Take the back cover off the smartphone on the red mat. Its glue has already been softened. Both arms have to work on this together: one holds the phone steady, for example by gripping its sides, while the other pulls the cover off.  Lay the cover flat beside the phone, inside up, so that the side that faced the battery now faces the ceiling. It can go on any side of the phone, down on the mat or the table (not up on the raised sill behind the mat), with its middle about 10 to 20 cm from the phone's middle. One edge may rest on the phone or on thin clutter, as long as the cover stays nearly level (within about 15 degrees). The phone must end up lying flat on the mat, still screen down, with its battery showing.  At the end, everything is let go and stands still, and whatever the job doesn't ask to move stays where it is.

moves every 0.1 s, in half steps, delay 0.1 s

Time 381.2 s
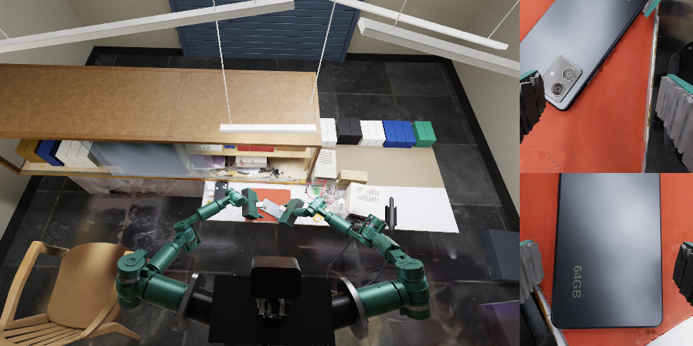C561 R530876390461586531549491586080e616792329 L504869389550587503506500400068e419787338

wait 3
R500504500501502502500
R500506500
R502506501
R501504502
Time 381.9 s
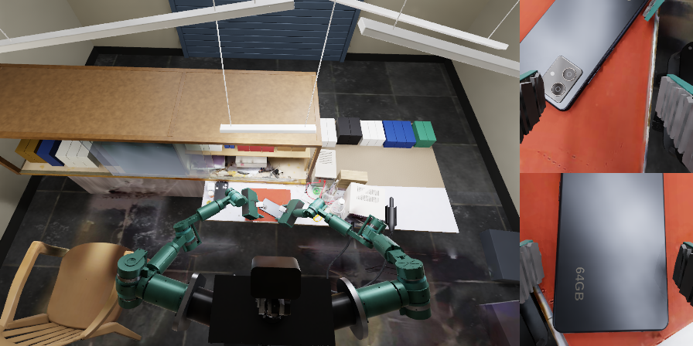C561 R530877390460586532550491586080e616792328 L504869389550587503506500400068e419787338

hold
R499502502
R501502504
R503500505
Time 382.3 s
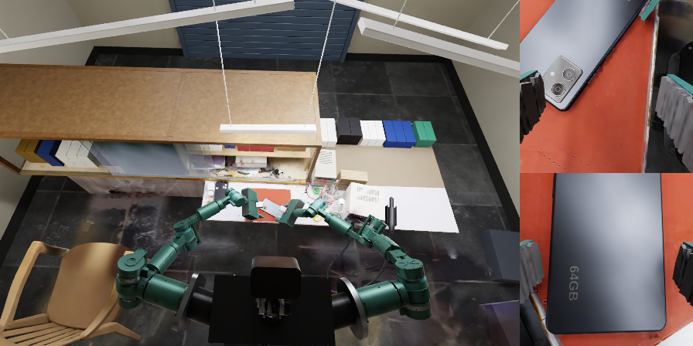C561 R530878390460586532550491586080e616792329 L504869389550587503506500400068e419787338

hold
R501500502
R501502502498500501500
R503502503
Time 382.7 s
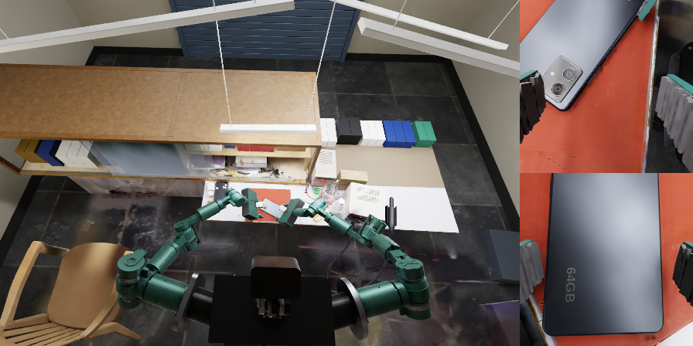C561 R530878391460586531550492586080e616792329 L504869389550587503506500400068e419787338

R501502502
R499504502498500501500
R500506500495500503500
hold
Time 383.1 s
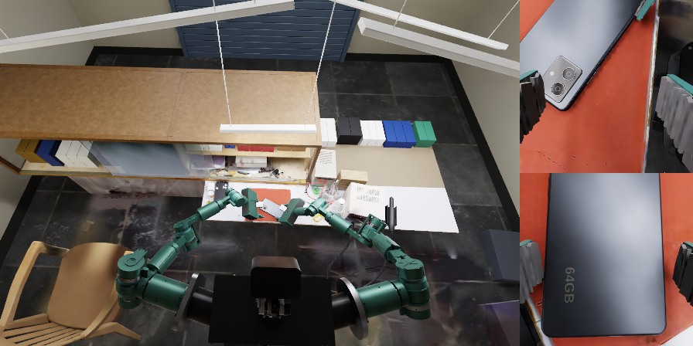C561 R530879391459586530550495586080e616792329 L504869389550587503506500400068e419787338

hold
R498502499
R500502500500500500486
R500502500499500502486
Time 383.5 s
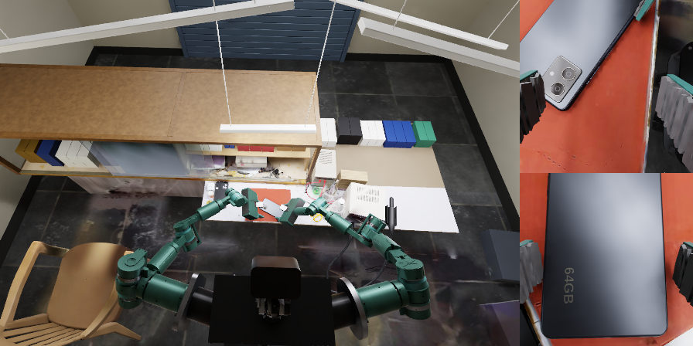C561 R530879391458586529550495586079e616791329 L504869389550587503506500400068e419787338

R500502500498500499488
R500500500500500500488
R500500500500500500488
hold
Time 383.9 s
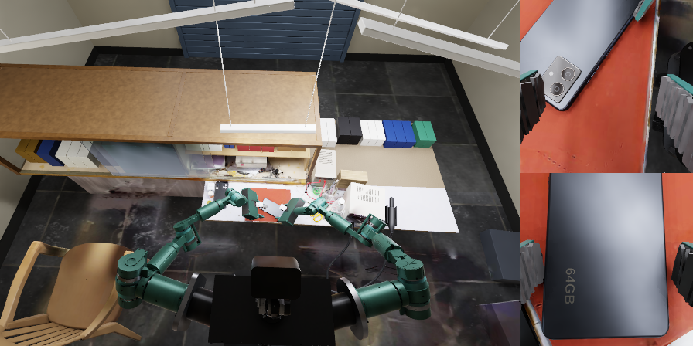C561 R530879391458586529550495586079e615791330 L504869389550587503506500400068e419787338

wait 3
R500500500500494500490 L500502500500500500507
R496496499500490500490 L500502500500500500507
R494496498500484500490 L502504499
R494498498500478500490 L502506499
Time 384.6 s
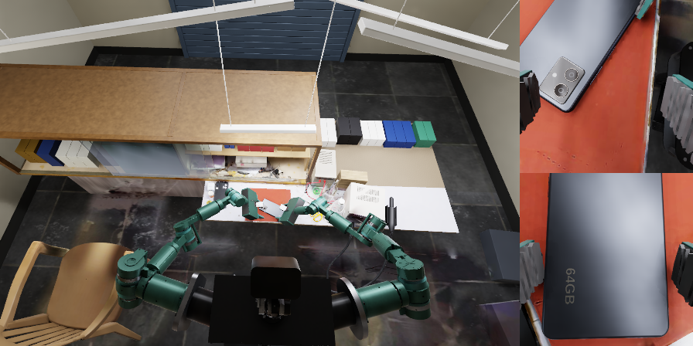C561 R530879391457586526543495590079e615790330 L504869389550587503506500400075e419787338

R492498500499480502490 L502508499
R492498500499480502490 L502510499
R494498500498484501490 L502510499
R494498500498488499490 L501510498
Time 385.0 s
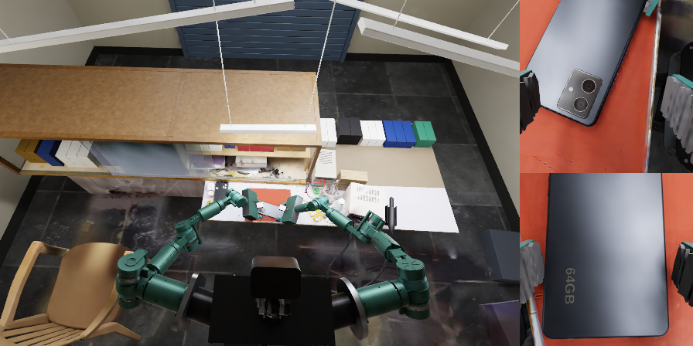C561 R529879391453586519529495596079e614789332 L505871389550587503506500400075e421787337

R494498500500488500490 L502508499
R496498499499492502490 L502506499
R496500499499494502490 L502506499
R496500501500492500490 L502506501
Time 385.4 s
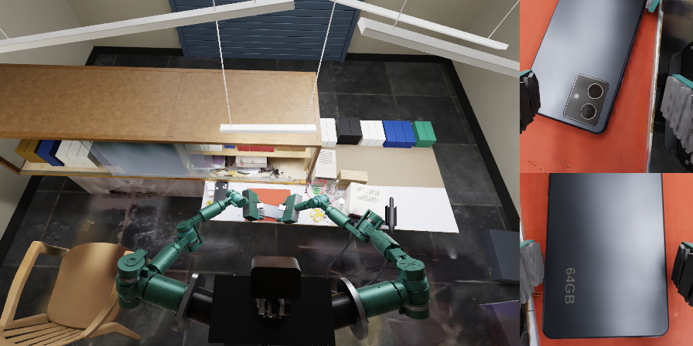C561 R528879390452586515522495597079e612788333 L505872389550587503506500400075e422787337

R496498501500492500490 L502506499
R496498499500492500490 L500506500
R496498499500494500490 L500504500
R496498501499492502490 L501504498
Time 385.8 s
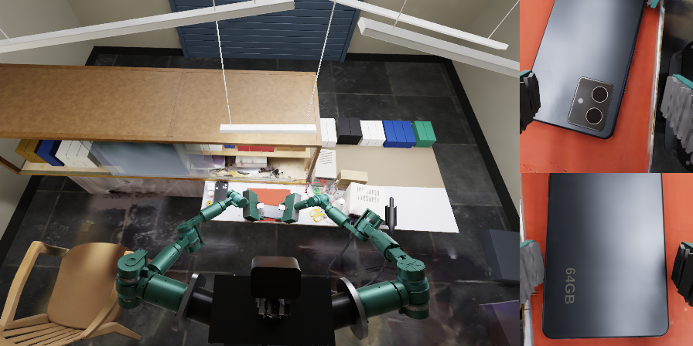C561 R528879391451586513517495598079e610787334 L505874389550587503506500400075e423787337

R496500501499490502490 L502504499
R496500501500492500490 L502506501
R494498498500492500490 L500506500
R496498499499494502490 L501502498
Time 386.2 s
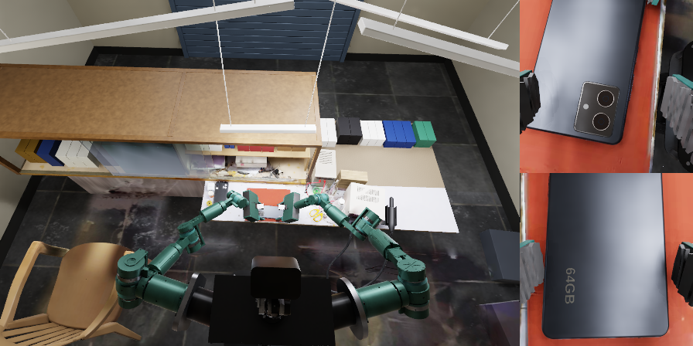C561 R527879391450586510509494599079e607785335 L505875388550587503506500400075e424787336

R496498501499490502490 L501504498
R494500500500486500490 L502504501
R492498500500488500490 L502504501
R494500498500488500490 L502504501
